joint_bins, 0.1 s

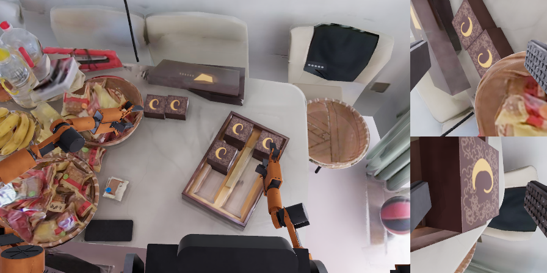R joints 98 -94 -106 -90 -29 40 -49, 538 -192 108, 89 -5 -46, 44 -21 87, 71. L joints -120 -47 148 -94 -54 31 97, 635 290 171, 51 -54 -67, -46 48 -75, 72. Camera -38 48 1364, 45 0 -89, 2 -100 2

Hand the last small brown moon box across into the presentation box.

127 128 128 127 128 128 128 254 128 128 128 128 128 128 128 255
